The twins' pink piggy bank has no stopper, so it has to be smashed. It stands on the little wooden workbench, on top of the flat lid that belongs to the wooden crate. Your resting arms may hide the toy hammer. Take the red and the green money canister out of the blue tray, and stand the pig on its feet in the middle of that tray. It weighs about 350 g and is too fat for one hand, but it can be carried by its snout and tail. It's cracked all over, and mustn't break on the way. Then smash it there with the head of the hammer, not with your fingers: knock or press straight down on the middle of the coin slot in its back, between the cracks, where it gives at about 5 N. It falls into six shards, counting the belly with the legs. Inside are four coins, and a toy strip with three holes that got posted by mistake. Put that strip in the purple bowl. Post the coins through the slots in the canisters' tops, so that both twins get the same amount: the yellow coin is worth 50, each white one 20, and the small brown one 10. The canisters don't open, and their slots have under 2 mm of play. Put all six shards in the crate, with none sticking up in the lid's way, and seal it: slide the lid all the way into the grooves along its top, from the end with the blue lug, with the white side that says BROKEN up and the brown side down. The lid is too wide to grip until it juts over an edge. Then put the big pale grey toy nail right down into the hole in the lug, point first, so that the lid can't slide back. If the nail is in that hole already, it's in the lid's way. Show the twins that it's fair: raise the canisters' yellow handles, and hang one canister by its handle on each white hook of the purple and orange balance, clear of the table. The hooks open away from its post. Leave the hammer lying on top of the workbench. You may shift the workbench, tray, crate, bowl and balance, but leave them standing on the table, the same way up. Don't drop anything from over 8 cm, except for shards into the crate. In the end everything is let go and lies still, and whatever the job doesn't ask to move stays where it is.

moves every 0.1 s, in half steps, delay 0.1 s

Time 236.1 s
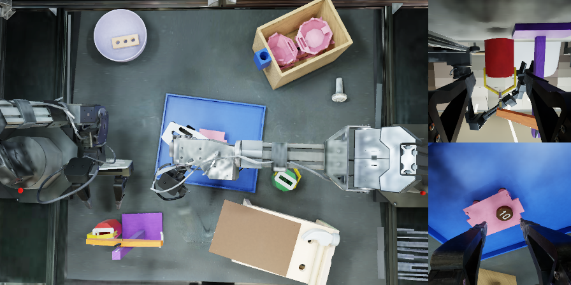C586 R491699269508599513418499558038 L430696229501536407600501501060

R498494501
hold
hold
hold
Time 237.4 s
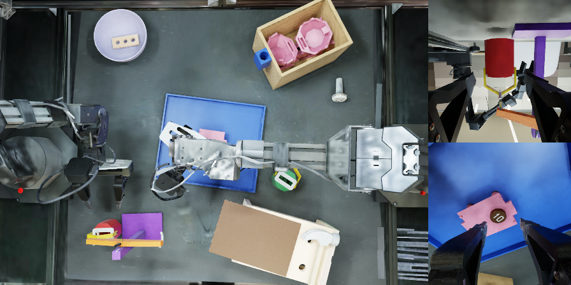C586 R489699269504599514419495558038 L430696229501536407600501501060

R512538499499500493500
R512534499499500493500
R514530499498500491500
R514530499498500491500
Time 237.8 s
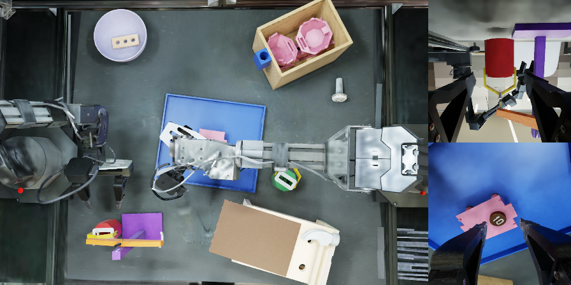C586 R489700269503599514419495558038 L430696229501536407600501501060

R514530499500500490500
R512532499501500492500
R510522500
R507512499
R503506500
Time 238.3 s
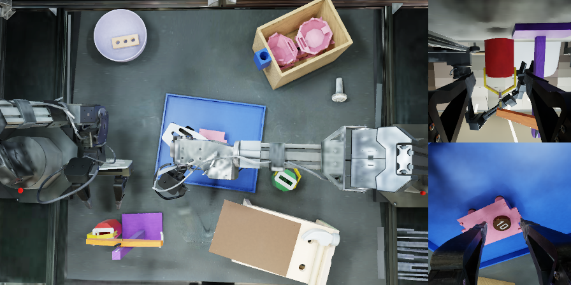C586 R490703269506599514418497558038 L430696229501536407600501501060

hold
hold
hold
hold
R500500497500500500480
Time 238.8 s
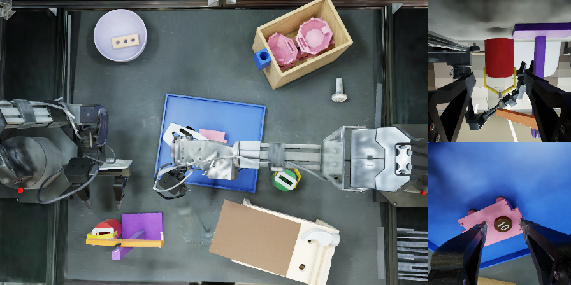C586 R490704269507599514419498558038 L430696229501536407600501501060

R500500500498500501480
R502500499499500498488
hold
hold
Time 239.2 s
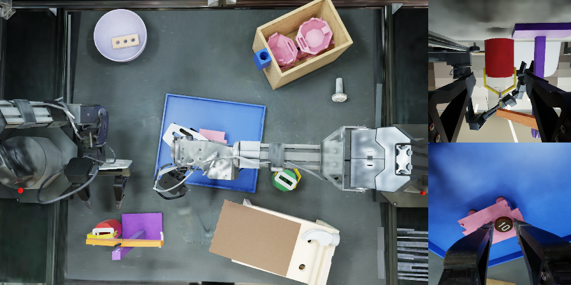C586 R490704269507599514419498558022 L430696229501536407600501501060

hold
R497498500498500501506
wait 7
R496474501501500504500
R496450501499500506500
R513442494487500513500
R529440488476500521500
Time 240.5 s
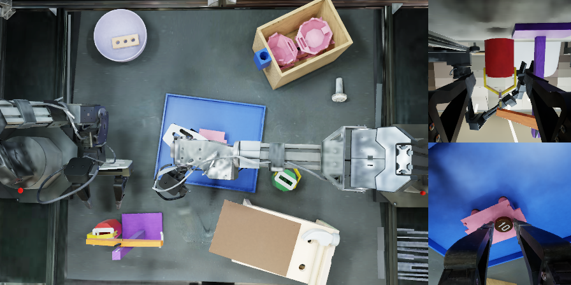C586 R491703267507599511418499558022 L430696229501536407600501501060

R543452487470502526500
R547466488467504526500
R547472488467504526500
R548474483466504524500
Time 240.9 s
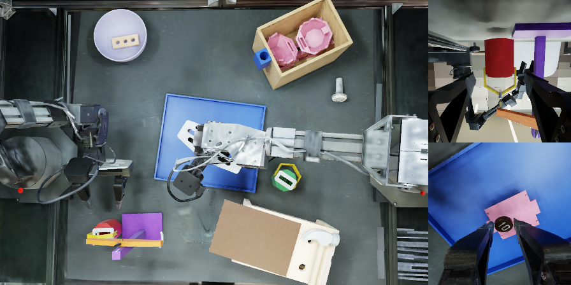C586 R497697264493600493418499557022 L430696229501536407600501501060

R548474480466504524500
R549476482466504524500
R549478482465506523500
R549480482465506523500
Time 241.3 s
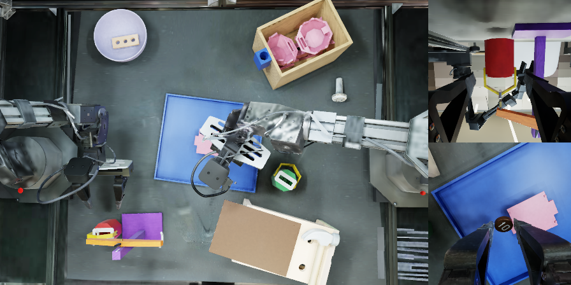C586 R505694259479594472418498557022 L430696229501536407600501501060

R552482482463506521500
R551480480462506523500
R551482480462506523500
R551482480463506521500
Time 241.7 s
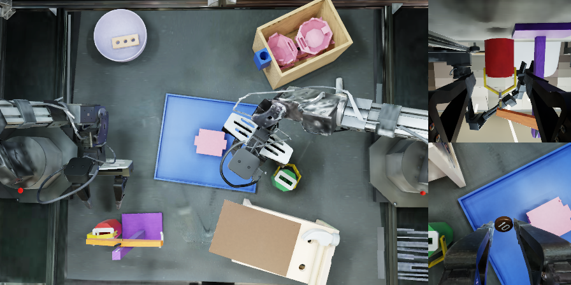C586 R513691255466582453418498557022 L430696229501536407600501501060

R552484479462506520500
R553484476462504520500
R554484478459504519500
R553484476459504519500
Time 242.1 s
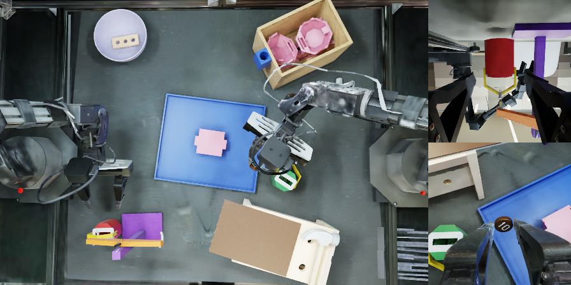C586 R519689252456567440418498557022 L430696229501536407600501501060

R554486478460504517500
R555490477460504517500
R555490477458504518500
R554490478460504517500
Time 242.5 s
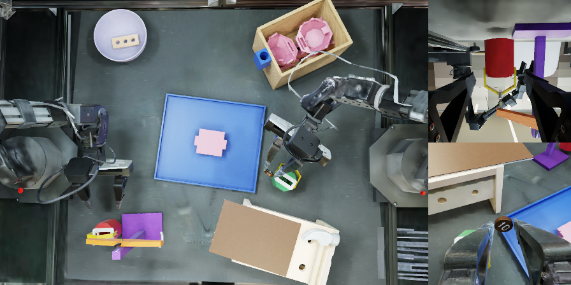C586 R528685248447543426418498557022 L430696229501536407600501501060

R539496482471502508500
R536500484472502507500
R538504483472500507500
R538504483472502507500
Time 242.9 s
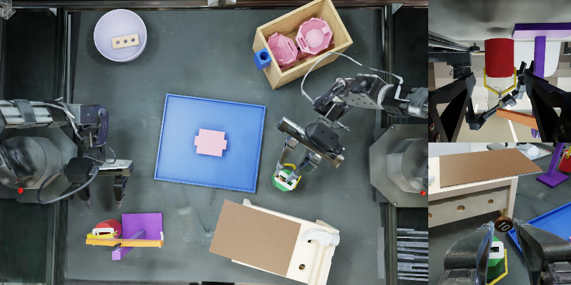C586 R534684245444525421418499558022 L430696229501536407600501501060

R529504488480502503500
R520510490486500498500
R515518493491500495500
R515522493491500495500
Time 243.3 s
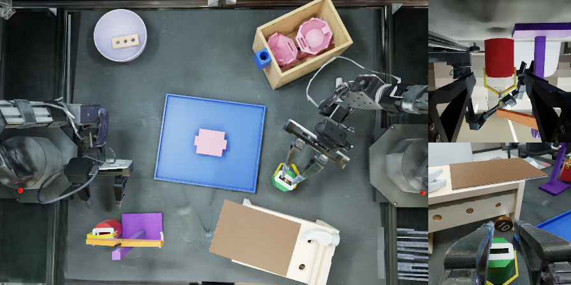C586 R536684243443516420418500558022 L430696229501536407600501501060

R515520493491500495500
R512518493492500496500
R512520493493502495500
R512514493493502495500
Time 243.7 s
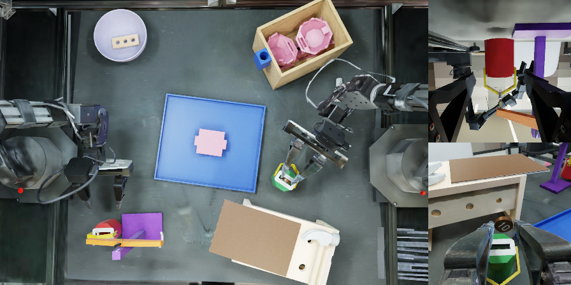C586 R537687243443515419418500558022 L430696229501536407600501501060

R512510493495500494500
R512508493495500494500
R513506494495500494500
R512506493493500495500
R512506493493500495500
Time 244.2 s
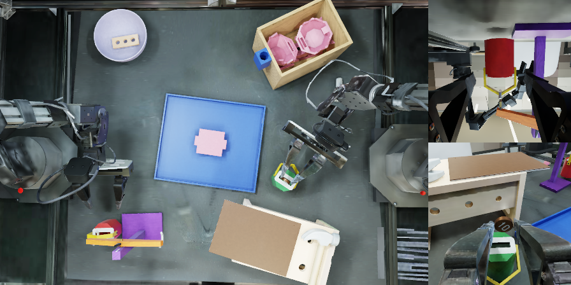C586 R537688243442515420419500558022 L430696229501536407600501501060

R511502494495500497500
R508502497
R504502499
hold
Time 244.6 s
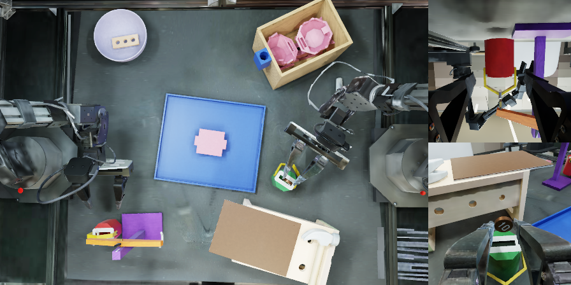C586 R538688243443514419419503558022 L430696229501536407600501501060

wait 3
R498510501502498499500
R498516501
R497518502503496500500
R495512504
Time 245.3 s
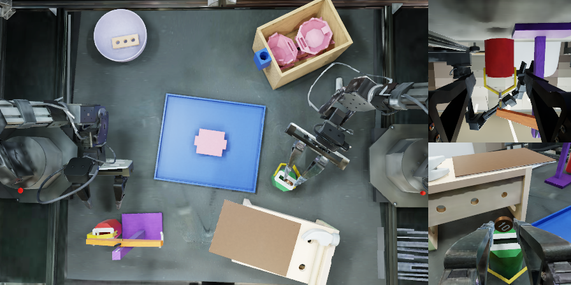C586 R539690242444514419418505558022 L430696229501536407600501501060

R494512505
R494514505
R494514505
R495510504
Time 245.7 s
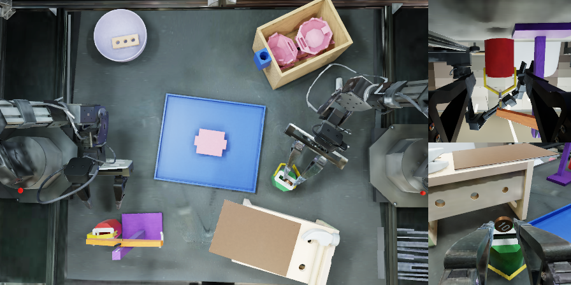C586 R539692242444515418418505557022 L430696229501536407600501501060

R498512501503498500500
R497508502
R495504504
R494500502
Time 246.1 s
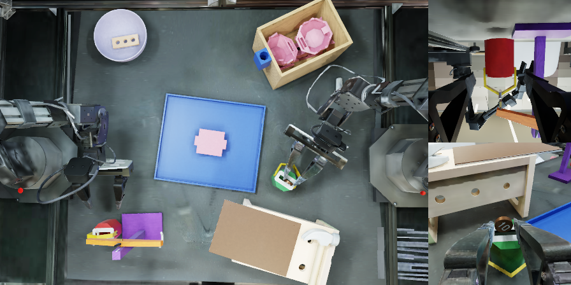C586 R539694242445515418418505556022 L430696229501536407600501501060

R494500502
R492502503
R494502502
R495500504
R497500502
hold
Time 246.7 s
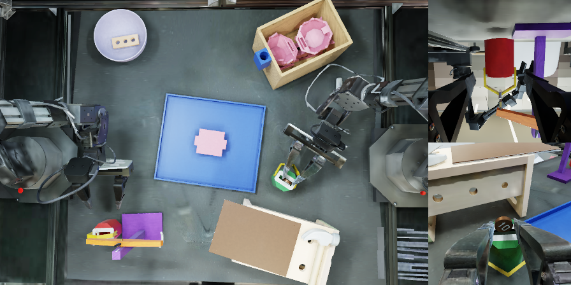C586 R539694243445515418418504556022 L430696229501536407600501501060

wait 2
R500504500
R500508500
R499510498
R500508500
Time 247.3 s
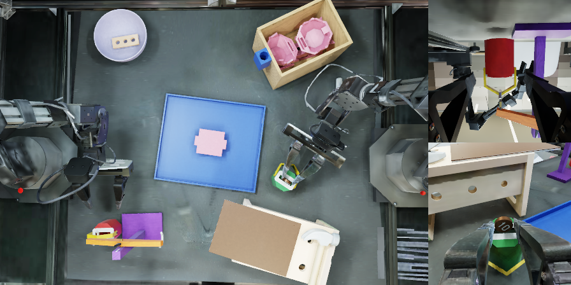C586 R539695243445515418417504556022 L430696229501536407600501501060

R500506500
R499504498
hold
R500500500
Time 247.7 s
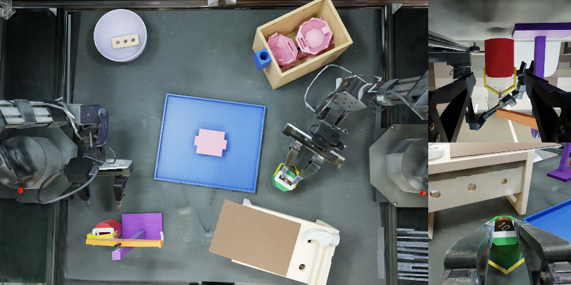C586 R539695243445515418417504556022 L430696229501536407600501501060

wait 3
R500500500500500500514
R500500500500500500514
R500500500500500500509
hold
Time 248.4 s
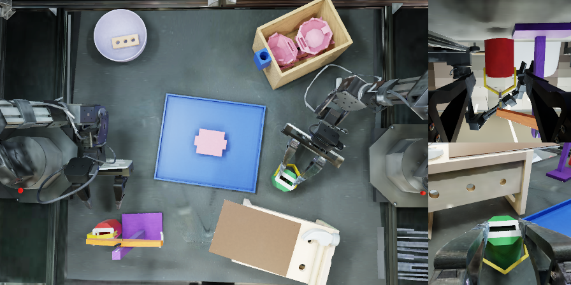C586 R538695243444515418418504557034 L430696229501536407600501501060

hold
hold
R500484500500502497500
R500464500502502496500
R489466506509510485500
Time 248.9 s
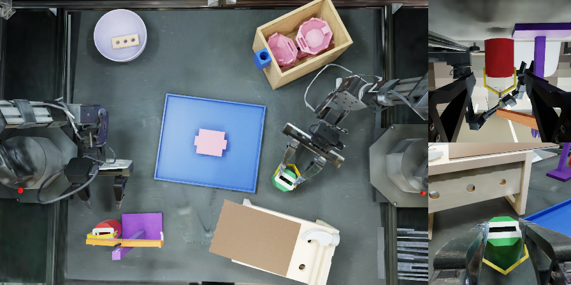C586 R538694243444516418418504557035 L430696229501536407600501501060

R482480509511516476500
R474494513515520470500
R467498516515522470500
R467500516518522471500
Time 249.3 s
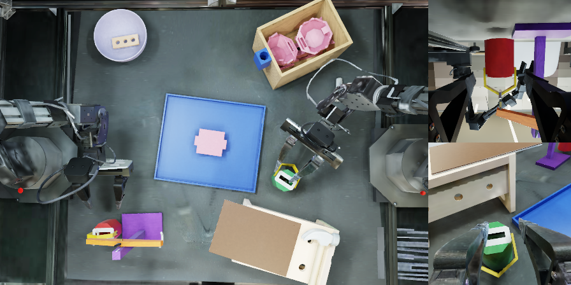C586 R535691246440530426425512565035 L430696229501536407600501501060

R466500519518524471500
R465500520518524471500
R465500520516522472500
R463498521519520472500
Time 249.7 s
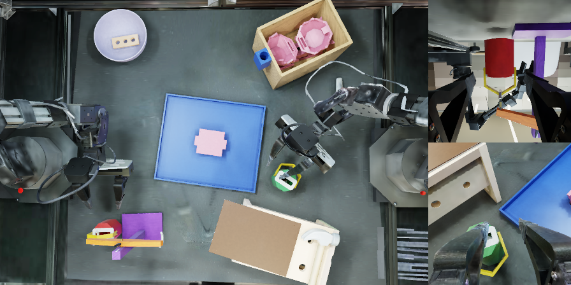C586 R530693249439549438439521576035 L430696229501536407600501501060

R463498521519520472500
R462496520519522472505
R462496520519522472505
R462498523519520472500
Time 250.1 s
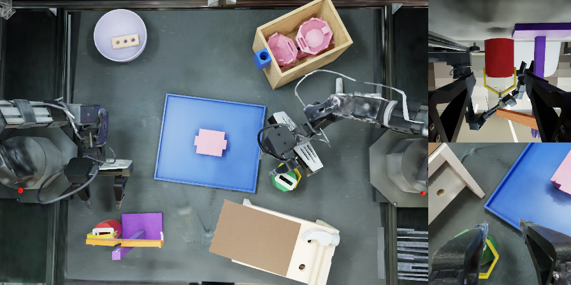C586 R525694252444567451455525586038 L430696229501536407600501501060

R462500523519518472500
R463500524519518472500
R462502523521518471500
R462500523522518473500
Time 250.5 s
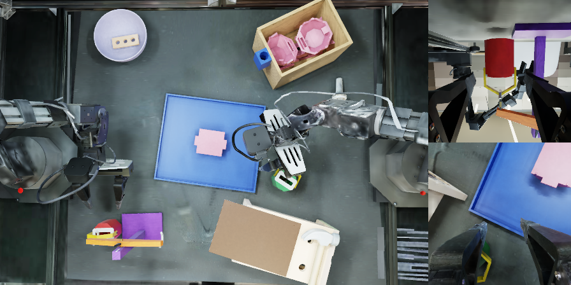C586 R521695255452580463471525592039 L430696229501536407600501501060

R460500524522518473500
R462498523519518472500
R460498521519518472500
R462496523519518472500
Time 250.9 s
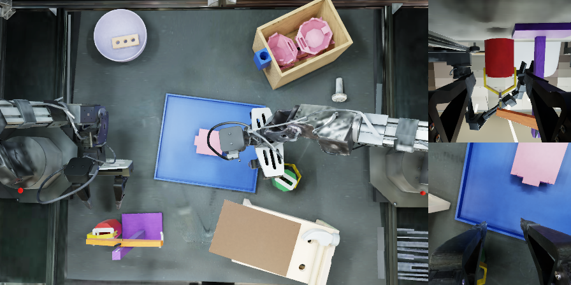C586 R516696259468592479490519598039 L430696229501536407600501501060

R460494521519518472500
R460494521519518472500
R462494520519518472500
R461496518517518474505
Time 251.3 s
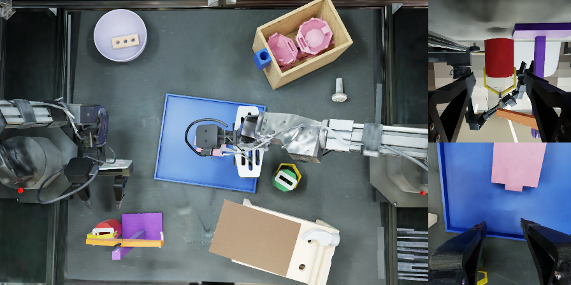C586 R511697262486599492506509599039 L430696229501536407600501501060

R464500516515516478505
R469498512512512486500
R478500507508506494500
R481500502
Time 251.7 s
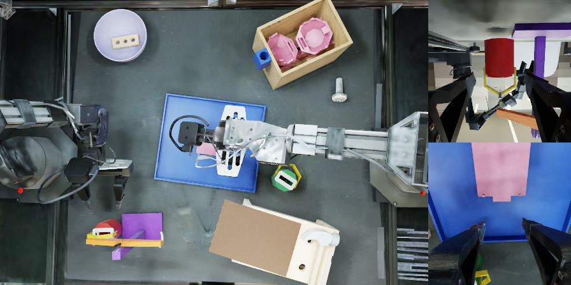C586 R508699264501600500516500599043 L430696229501536407600501501060

R484504500
R483504498501502504500
R483502498
R483502498
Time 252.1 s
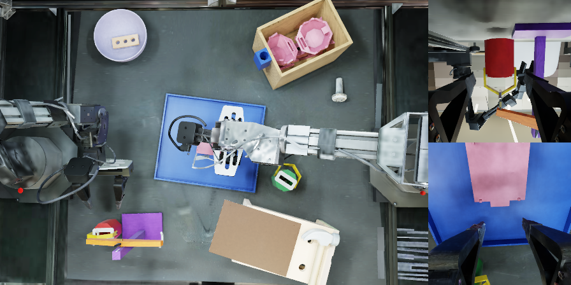C586 R507702265504600501517498598043 L430696229501536407600501501060

R485496497
R486492498
R489492499
R489490499
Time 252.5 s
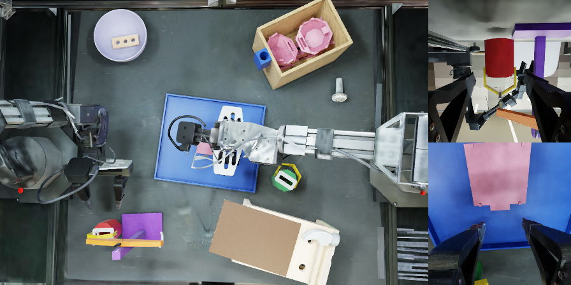C586 R507703265503600501518498598043 L430696229501536407600501501060

R489490496
R488488497
R489490499
R490490500
R494492499
R497494500
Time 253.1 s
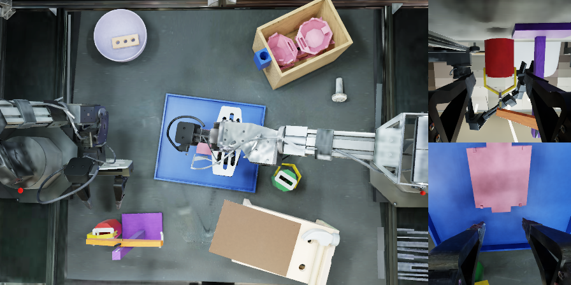C586 R506703265502600501518498598043 L430696229501536407600501501060

R497494500
R497494500
R497494500
R500494500
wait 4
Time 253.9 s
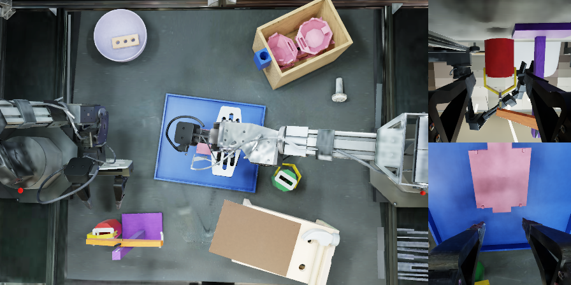C586 R505702265501600501518498598043 L430696229501536407600501501060

hold
R500512500
R500522500
R500526500
R503526498
R508532497
R508536497499500493500
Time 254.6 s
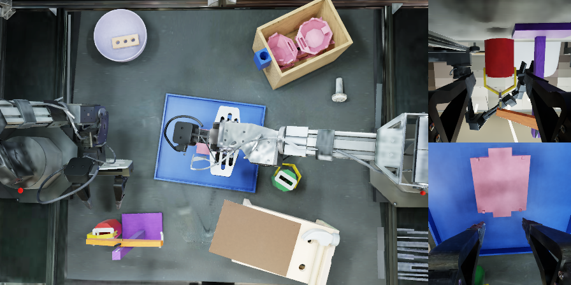C586 R504702265498600502518499598043 L430696229501536407600501501060

R509540498499500493500
R509536498499500493500
R503528498
R500524500
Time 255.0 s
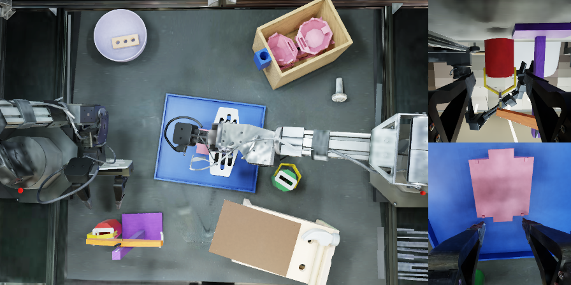C586 R504705265499600502518498598043 L430696229501536407600501501060

R500520500
R502518499
R503518500
R503516500
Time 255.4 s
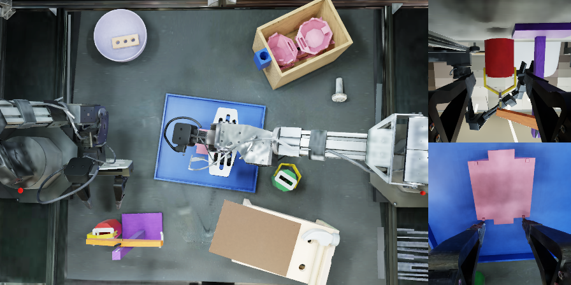C586 R503706265500600502518498598043 L430696229501536407600501501060

R504516499
R503516500
R502512499
R502508499
hold
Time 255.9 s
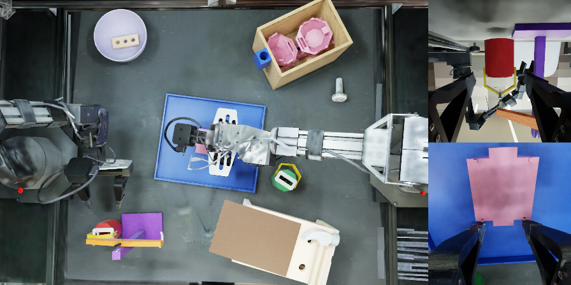C586 R504707265501600502518498598043 L430696229501536407600501501060

hold
hold
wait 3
R500500500500500500460
R500498500500498500460
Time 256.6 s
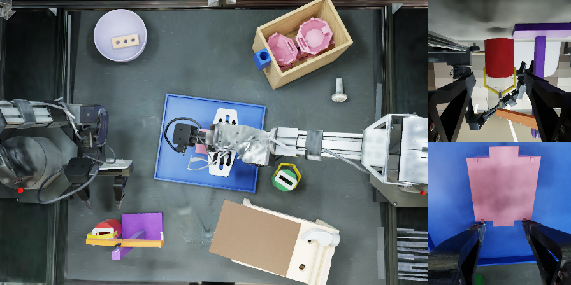C586 R504708265502600501518498598037 L430696229501536407600501501060

R500498500498500501471
R500500500500500500478
R500500500501500502478
R501500502500498500478
hold
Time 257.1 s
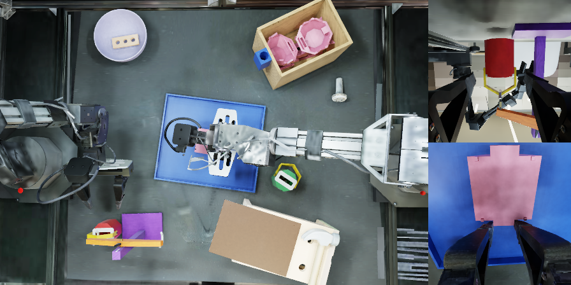C586 R503708265501600501518498598023 L430696229501536407600501501060

hold
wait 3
R500478503501500502490 L510484500495494507500
R498454501 L518470501489490511500
R502420509501504504490 L532452502482484516500
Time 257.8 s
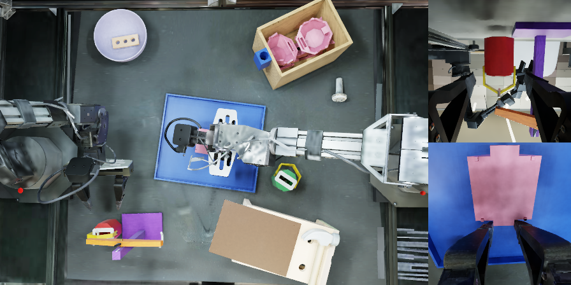C586 R504707265502600501517498598023 L430695229502535406600504503060

R501394514499508506490 L545440508479478519500
R506388521501512507490 L545450508478478517500
R511396527501514504490 L542462508480478516500
R512406531501514504490 L537474509483480514500
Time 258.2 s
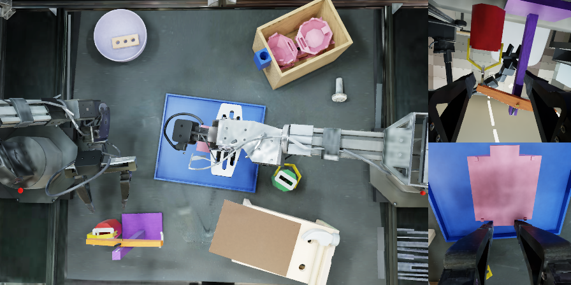C586 R506693265503600501520498598023 L436687229509523403597518513060

R517412535501518504490 L536480507482482516495
R522414541501520504490 L539484507482482516495
R523420543501522504490 L539488507483482514500
R534436550501526504490 L536490507483482514500
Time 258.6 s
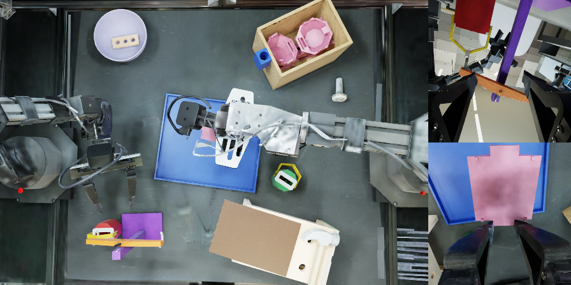C586 R510680270503600501528498596023 L441683229518514403593530522056

R544448559501530504490 L538492506481482515500
R546460555500528503490 L535494506486484514500
R551474562500532500490 L538496506484482515500
R555482561500534500490 L537498504482482516500
